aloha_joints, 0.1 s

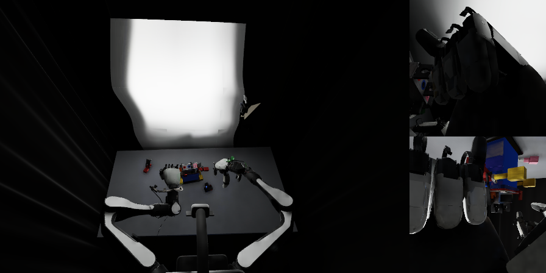R joints -29 -66 85 67 -20 -116, 476 -148 89, -41 43 -81, -87 -45 20, 90, tips 24 135 75, 29 18 84, 25 75 10, 40 75 -2, 55 74 -17. L joints 38 -74 43 124 91 -24, 462 176 181, 58 -6 -81, 81 -5 58, 40, tips 34 -106 71, 35 -41 73, 16 -73 11, 30 -72 -4, 44 -72 -18. Camera -43 -9 1192, 62 -3 -79, -2 -100 3
[0.658, -1.284, 0.758, 2.160, 1.589, -0.415, 0.42, 0.034, -0.106, 0.071, 0.035, -0.041, 0.073, 0.016, -0.073, 0.011, 0.030, -0.072, -0.004, 0.044, -0.072, -0.018, -0.514, -1.156, 1.490, 1.168, -0.356, -2.031, 0.94, 0.024, 0.135, 0.075, 0.029, 0.018, 0.084, 0.025, 0.075, 0.010, 0.040, 0.075, -0.002, 0.055, 0.074, -0.017]

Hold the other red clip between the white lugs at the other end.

[0.642, -1.240, 0.764, 2.078, 1.609, -0.538, 0.48, 0.034, -0.106, 0.071, 0.035, -0.041, 0.073, 0.016, -0.073, 0.011, 0.030, -0.072, -0.004, 0.044, -0.072, -0.018, -0.514, -1.156, 1.490, 1.168, -0.356, -2.031, 1.00, 0.024, 0.135, 0.075, 0.030, 0.018, 0.084, 0.025, 0.075, 0.010, 0.040, 0.075, -0.002, 0.055, 0.074, -0.017]
